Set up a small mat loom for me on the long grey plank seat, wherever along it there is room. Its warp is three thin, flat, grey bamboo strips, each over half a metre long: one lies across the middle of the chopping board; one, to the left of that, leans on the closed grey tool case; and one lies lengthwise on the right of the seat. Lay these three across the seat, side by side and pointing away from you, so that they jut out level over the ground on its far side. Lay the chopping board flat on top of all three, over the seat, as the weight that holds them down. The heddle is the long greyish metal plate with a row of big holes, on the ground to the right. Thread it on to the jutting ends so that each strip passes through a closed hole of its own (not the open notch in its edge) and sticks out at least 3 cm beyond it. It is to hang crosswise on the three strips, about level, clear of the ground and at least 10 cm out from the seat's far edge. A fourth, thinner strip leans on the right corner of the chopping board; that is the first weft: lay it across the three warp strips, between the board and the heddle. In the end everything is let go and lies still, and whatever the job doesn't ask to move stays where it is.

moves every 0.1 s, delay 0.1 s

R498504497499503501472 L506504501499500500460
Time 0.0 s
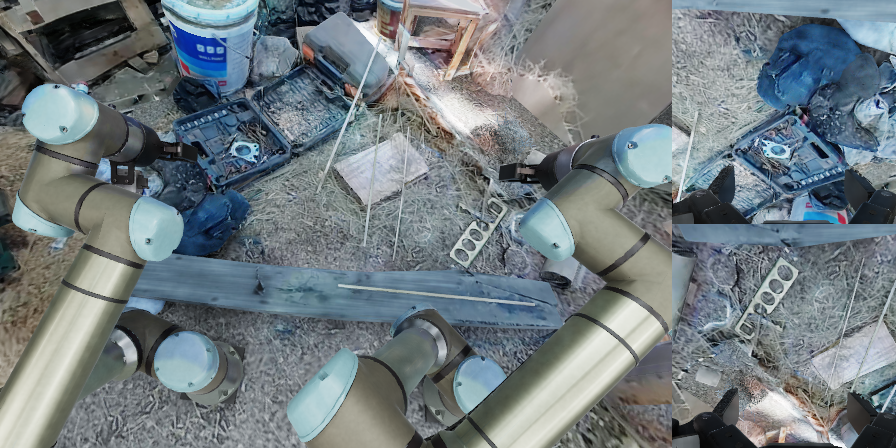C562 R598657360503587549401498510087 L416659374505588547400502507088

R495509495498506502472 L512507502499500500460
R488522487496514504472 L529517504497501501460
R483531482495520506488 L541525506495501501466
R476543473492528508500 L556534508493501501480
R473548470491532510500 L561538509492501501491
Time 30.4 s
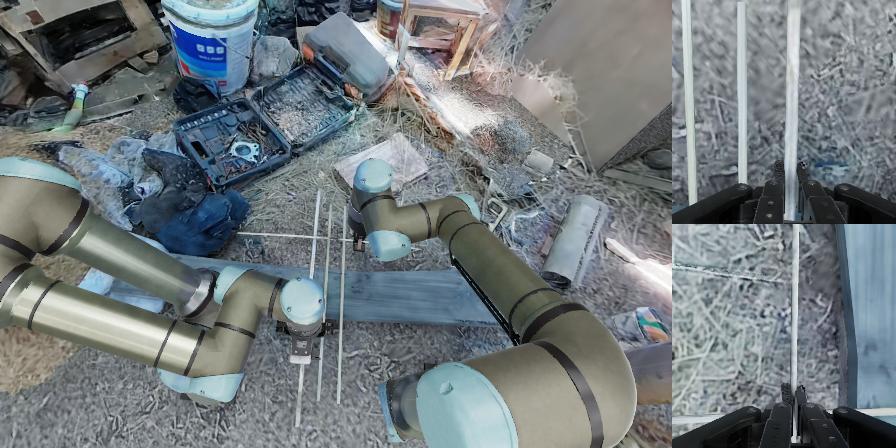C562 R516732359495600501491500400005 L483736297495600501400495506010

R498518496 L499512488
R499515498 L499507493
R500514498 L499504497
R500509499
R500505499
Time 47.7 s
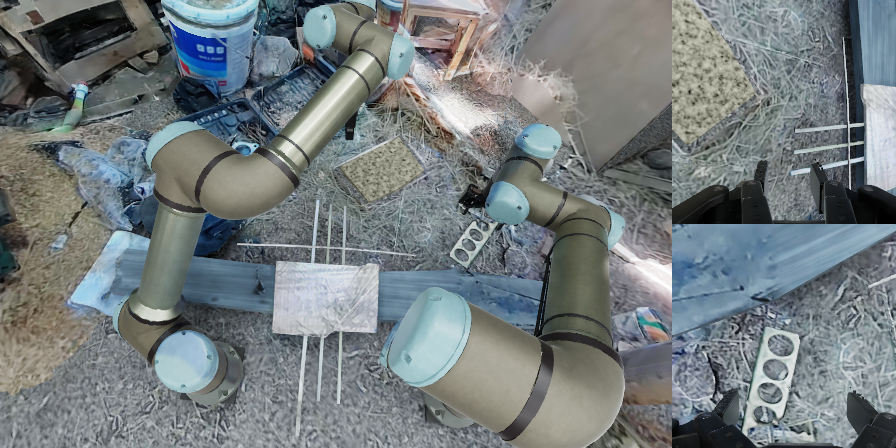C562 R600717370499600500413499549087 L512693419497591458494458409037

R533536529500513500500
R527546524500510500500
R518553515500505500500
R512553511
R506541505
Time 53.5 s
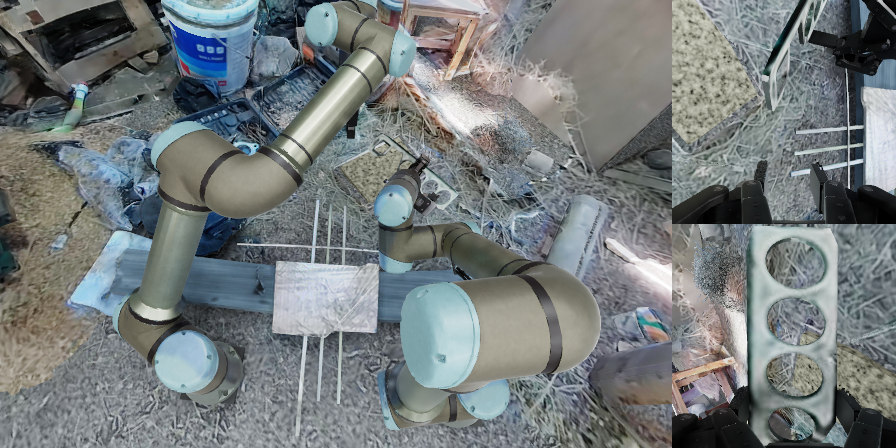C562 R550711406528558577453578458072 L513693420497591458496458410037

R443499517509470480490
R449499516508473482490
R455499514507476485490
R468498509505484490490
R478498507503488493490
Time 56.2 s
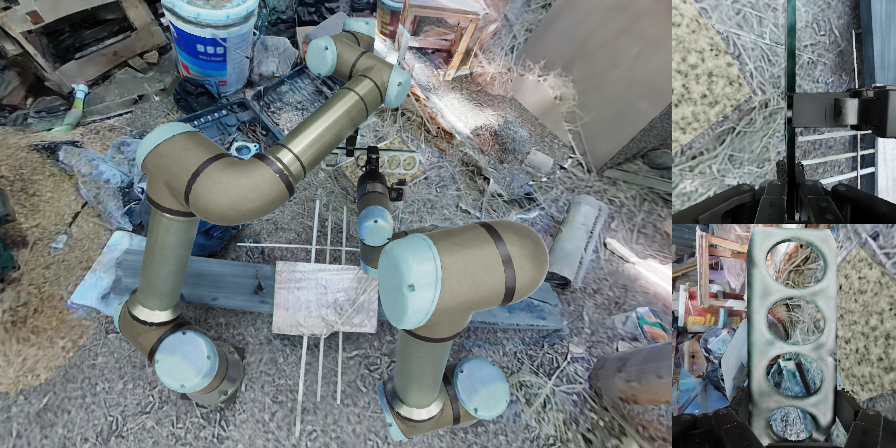C562 R527710413505543590497590457072 L513706413497591458495458410007

L500500500500500500493
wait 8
R500500500501500500515
R500500500501500500515
R500500500500500500515
R500501499499500500513
hold
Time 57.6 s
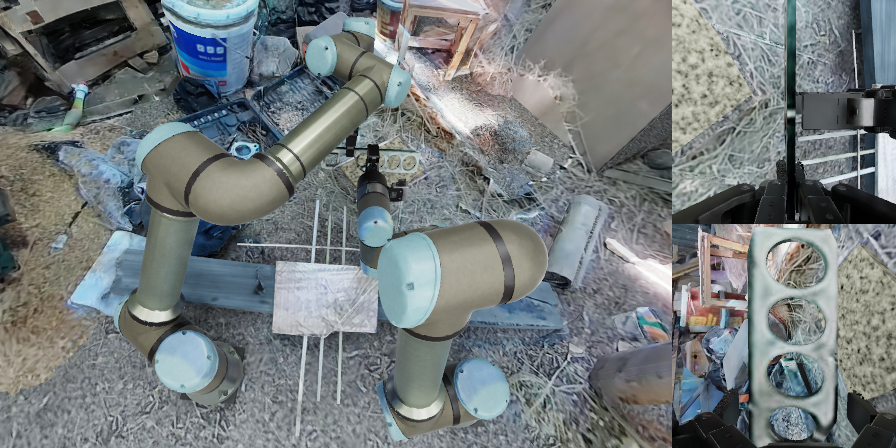C562 R527710413505542590497591458087 L513706413497591458495458410007

hold
hold
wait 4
R500498495
R500495490
R505488479 L496504499502500500493
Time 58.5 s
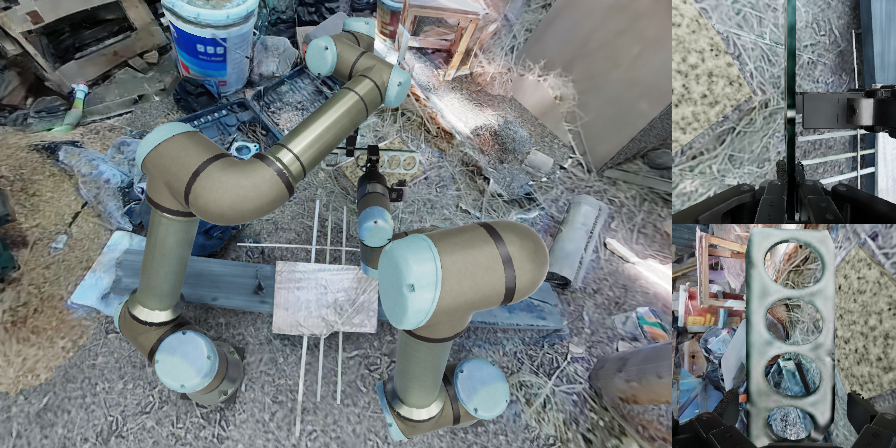C562 R527710412505543590497590457087 L513706413497591458495458410007

R511482471 L492507499503500500493
R533480475 L480516497508500500493
R551481484 L472521496512500500493
R566483493 L457533493517500501493
R566483493 L451537493519500501493
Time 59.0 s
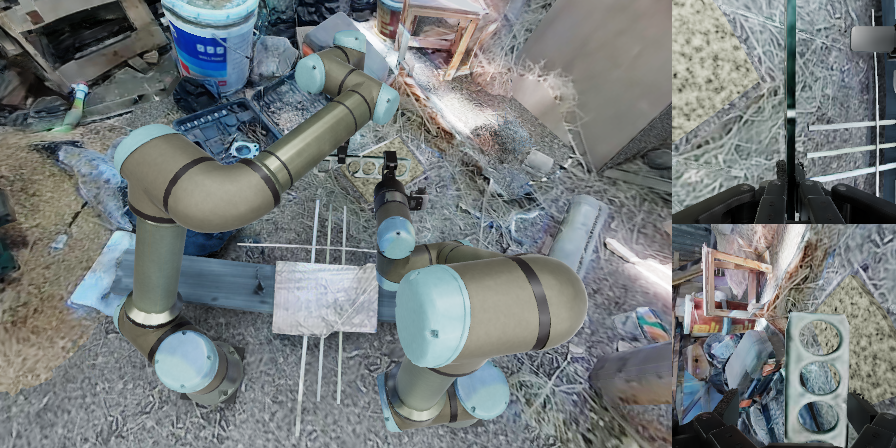C562 R539704403505543590497590457087 L505713412496594467494467406007

R559485495 L448540492520500501493
R552487495 L450538492520500501493
R535491497 L460531491516500501493
R524493498 L468524489513500501493
R510497499 L482514486508500500493
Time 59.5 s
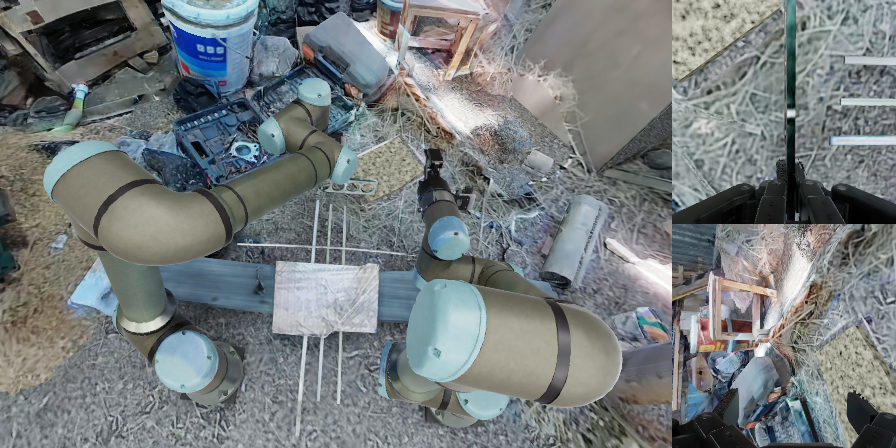C562 R561699400505543590497590457087 L484730408495600494494494400007

R505498499 L489509483505500500493
L496503484
L498502485
L500500491
L501499496
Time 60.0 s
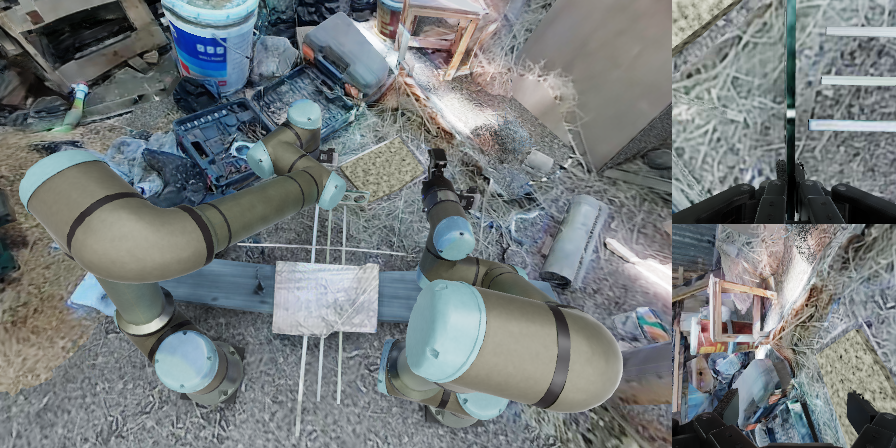C562 R563698400505543590497590457087 L480734401494600500494499400007

L501498501
L500498501
hold
hold
hold
hold
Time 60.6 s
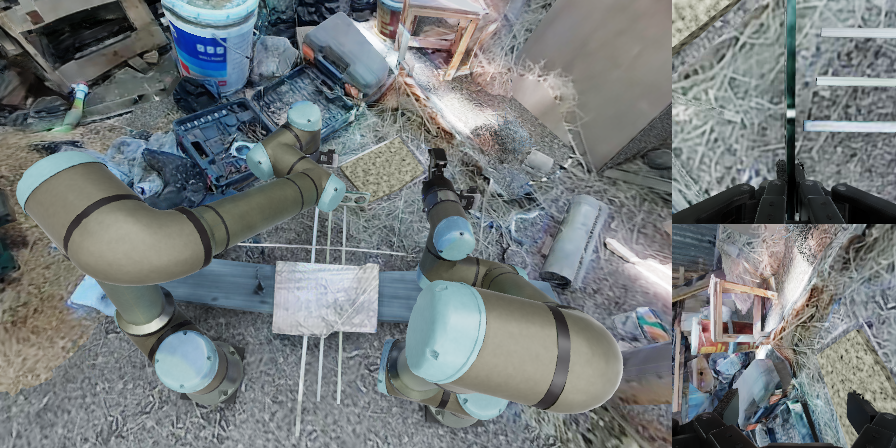C562 R563698400505543590497590458087 L480734400495600500494500400007

L500500495
L500500490
L500500481
L500501477
L500501474
L499501474
L500500473
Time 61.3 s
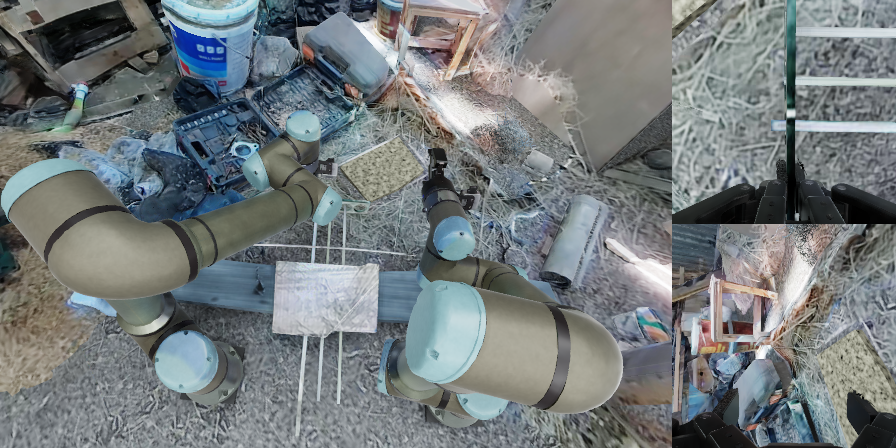C562 R563698400505543590497591458087 L480734392495600500494500400007

L500500473
L500501474
L499501475
L499504480
L500507486
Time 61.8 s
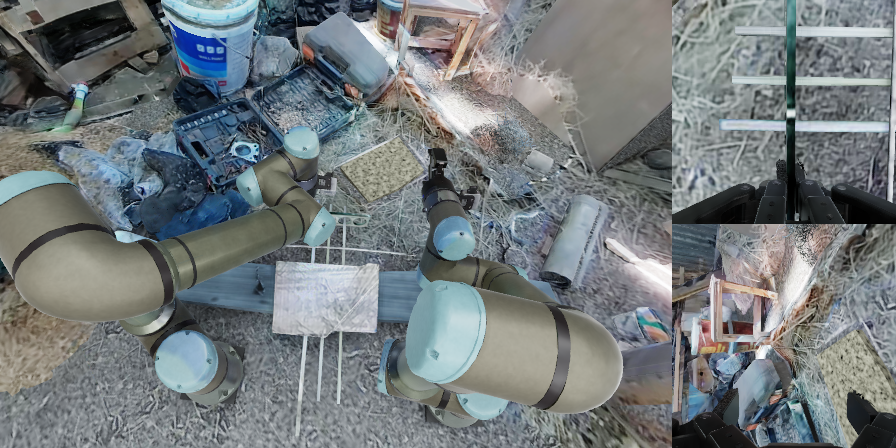C562 R563698400505543590497591458087 L479734381495600500494500400007

L500510493
L500510495
L500507497
L500505498
L500502499
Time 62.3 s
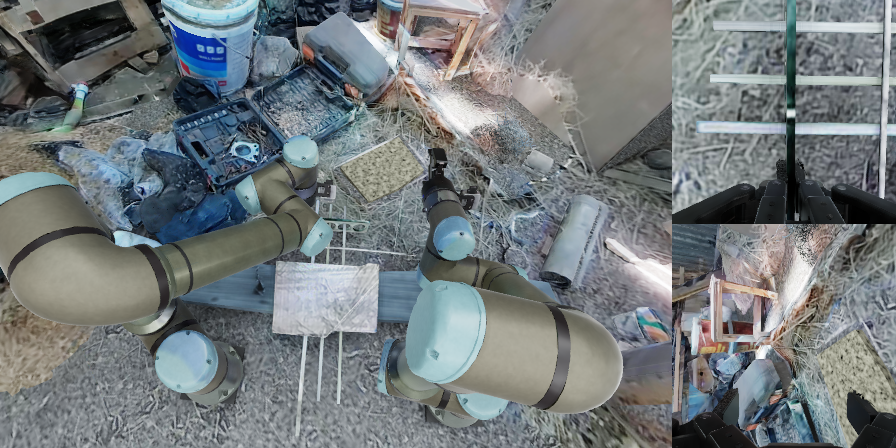C562 R563698400505543590497591458087 L479737378495600501494500400007

L500502499
hold
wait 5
L500500500500500500528
L500500500500500500528
L500500500500500500528
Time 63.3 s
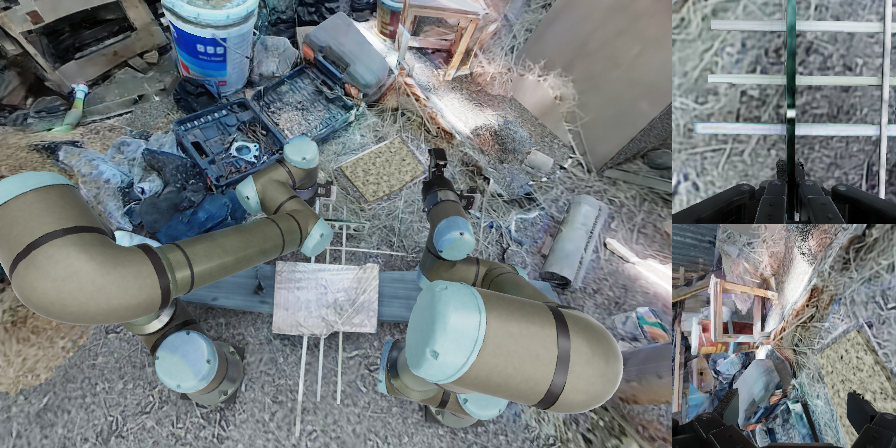C562 R563698400505543590497591458087 L479738378495600500494500400013

L500500500500500500517
L500500500500500500505
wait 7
L500494500
L500489500
L500473501
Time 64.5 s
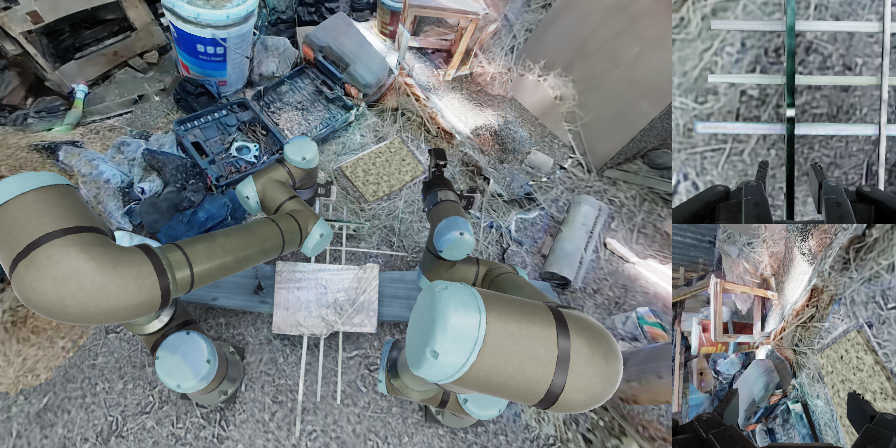C562 R563698400505543590497591458087 L479737378495600500494500400035

L501463502
L502451516
L502450529
L501455537
L501463534
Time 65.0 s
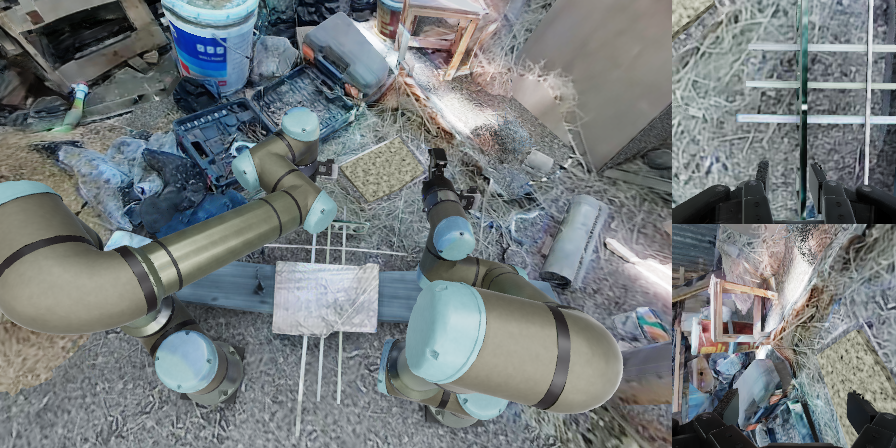C562 R563698400505543590497591458087 L480719384495600500494500400035

L500476525
L500483517
L499494507
L499497504
L499500501
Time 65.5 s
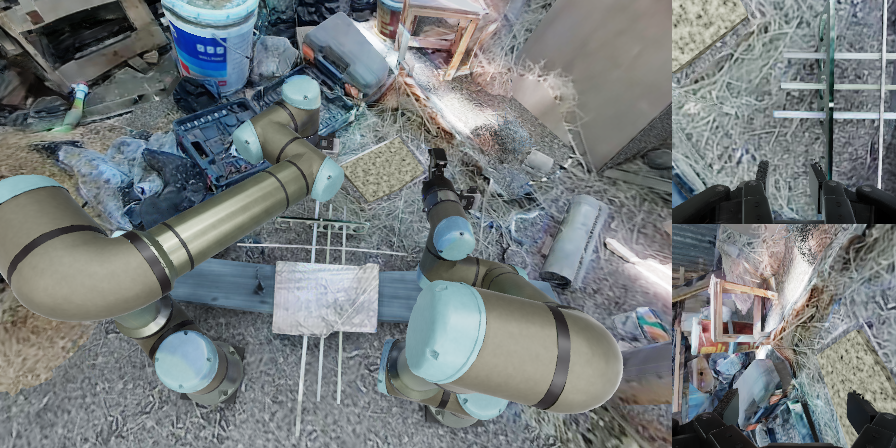C562 R563698400505543590497591458087 L480710393495600500494500400035

hold
hold
hold
hold
hold
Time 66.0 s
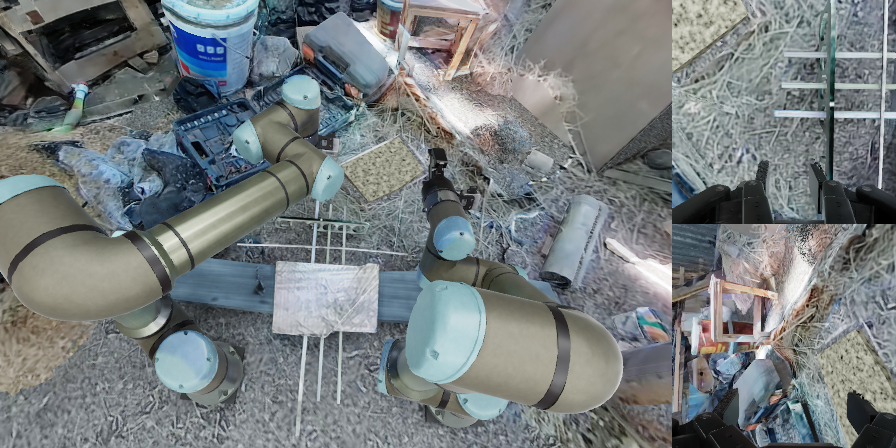C562 R563698400505543590497591458087 L480710393495600500494500400035

hold
hold
hold
hold
hold
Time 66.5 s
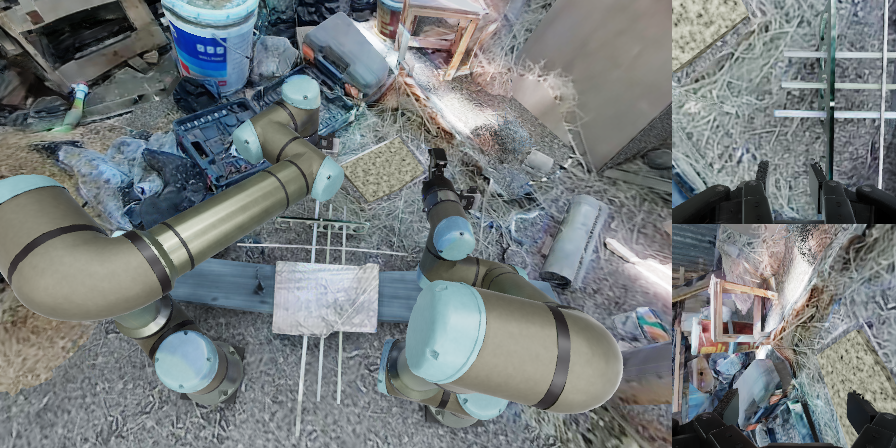C562 R563698400505543590497591458087 L480710393495600500494500400035

hold
hold
hold
hold
hold
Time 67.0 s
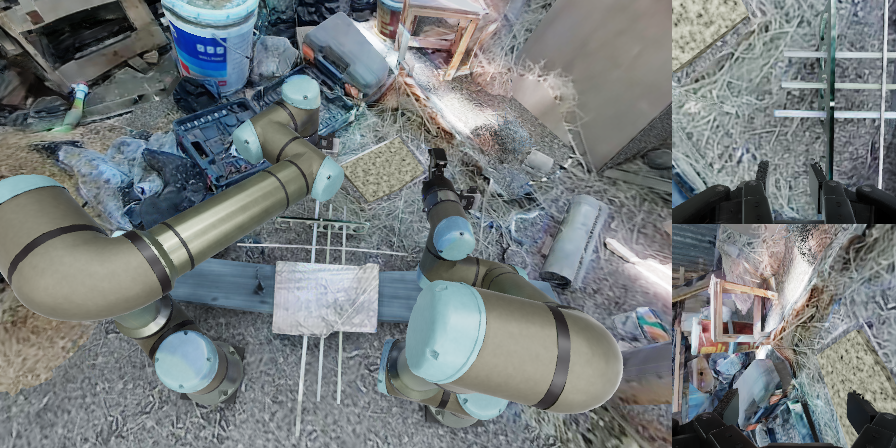C562 R563698400505543590497591458087 L480710393495600500494500400035

done
